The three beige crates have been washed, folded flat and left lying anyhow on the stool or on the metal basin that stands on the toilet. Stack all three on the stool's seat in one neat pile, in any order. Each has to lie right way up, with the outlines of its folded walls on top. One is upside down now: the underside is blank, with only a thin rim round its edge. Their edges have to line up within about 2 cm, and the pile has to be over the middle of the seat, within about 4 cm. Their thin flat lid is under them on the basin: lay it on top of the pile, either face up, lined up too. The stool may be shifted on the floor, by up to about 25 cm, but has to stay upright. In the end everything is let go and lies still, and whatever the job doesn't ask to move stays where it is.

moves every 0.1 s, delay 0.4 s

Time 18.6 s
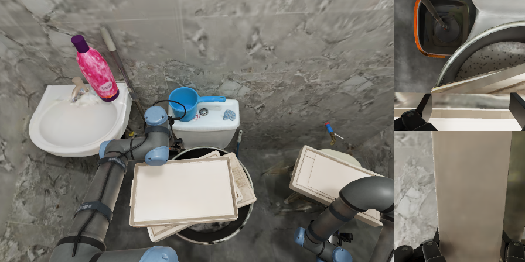C560 R675791309538494592503600506060 L461725349500600500600500509088

R492500481496499502500
R491500478495499502500
R491500479496499502500
R494500484497499501500
R496499492
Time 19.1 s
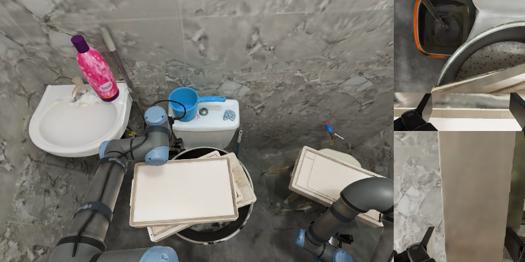C560 R674791307537495593502600505080 L461725349500600500600500509088

R499499496
hold
hold
hold
hold
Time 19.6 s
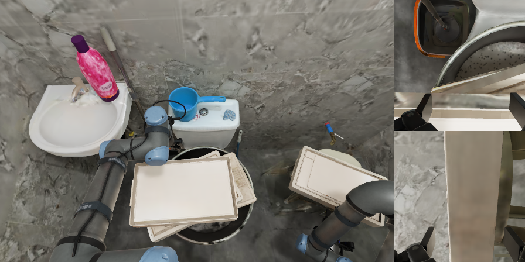C560 R671791300536500593500600500080 L461725349500600500600500509088

R495492502
R490485504
R487478511
R490478516
R499486522
R507494523
R512500525
R512499525
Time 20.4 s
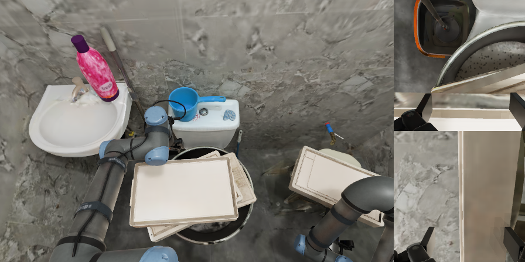C560 R667785303536500593500600500080 L461725349500600500600500509088

R513500525
R513499526
R511500523
R510499521
R506500512
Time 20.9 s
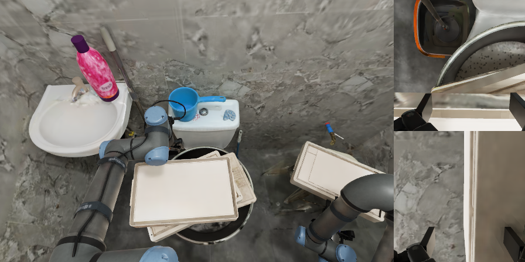C560 R671783312536501593500600500080 L461725349500600500600500509088

R503499507
hold
hold
R497495494 L500508499
R495489488 L500515499
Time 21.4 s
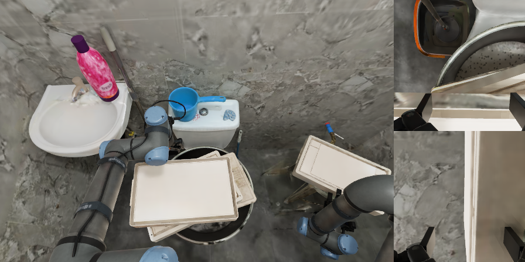C560 R675783321536500593500600500080 L461725349500600500600500509088

R482476488500499500500 L499530498
R473468492500498500500 L498539497
R456459505500496500500 L498537490
R449456514501495500500 L499527484
R442454521501494500508 L497513477500497500500
R442454520500494500508 L494505474500493500500
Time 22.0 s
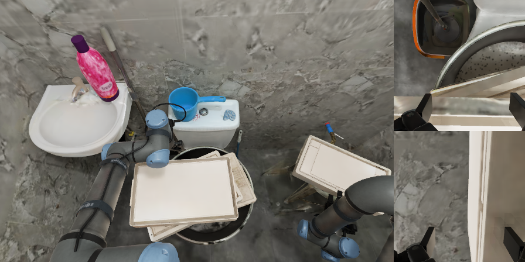C560 R670777317535501594500600499080 L460734348500600500600500509088

R442454520500493500507 L491499472500490500500
R441454520500493500500 L491499473500489500500
R441456517500494500500 L491499473500489500500
R439456515500494500500 L491500473500489500500
R439456513500494500500 L492500476500491500500
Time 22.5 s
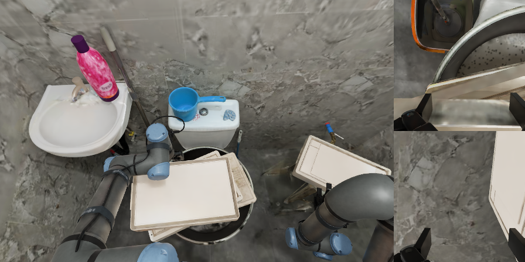C560 R645756324527500596500600500087 L459740338500600500599500515088

R438456512500493500500 L494500480500492500500
R437458510500493500500 L497500489500495500500
R436459509500493500500 L499500495
R435460507500494500500
R434459506500494500500
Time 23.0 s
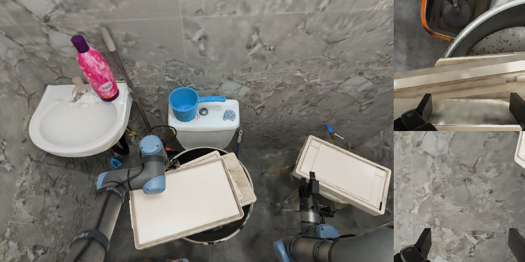C560 R618736331517500599500600500088 L455740327500600500595500530088

R433461504500493500500
R433461503501493501500
R433463500500493501500
R433463498500493500500
R432465492500492500500
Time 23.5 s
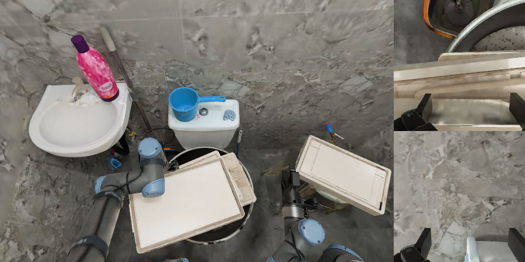C560 R591720333508500600500600499088 L455740326500600500595500532088

R432467487501491500500
R432472477500490500500
R434476471500490500500
R436482461500489500500
R440486455500488500500
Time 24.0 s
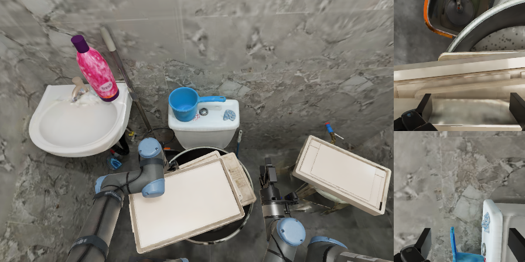C560 R561703332496500600500600500087 L455740326500600500595500532088

R445493447500488500500
R449497443500488500500
R452503440500489500500
R454505439500489500500
R456512438500490500500
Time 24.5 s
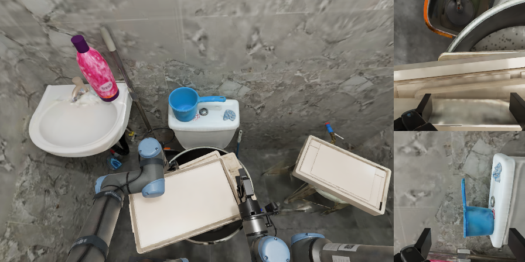C560 R533694316479500598500600500087 L455740326500600500595500532088

R458515438500490500500
R462525440500493500500
R465532442500495500500
R474537451
R479534458
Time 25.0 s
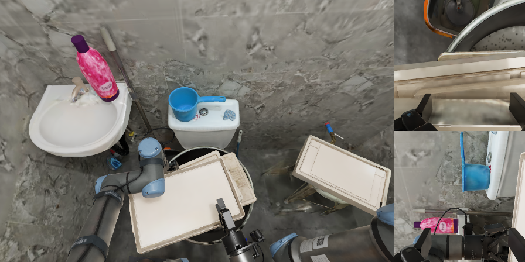C560 R510697285462500592500600500087 L455740326500600500595500532088

R487525471
R490518479
R495509490
R497504495
hold
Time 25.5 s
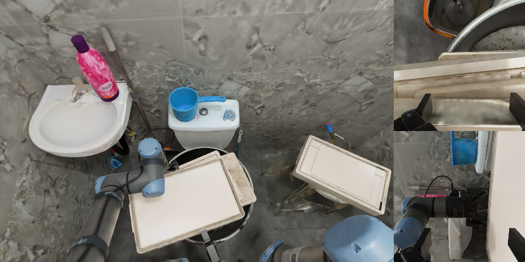C560 R499710265458500591500600500087 L455740326500600500595500532088

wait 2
R499508500 L500493500
R498516500 L500486500
R497533501 L500472500
R497542502 L499463501
R497549502 L499457501
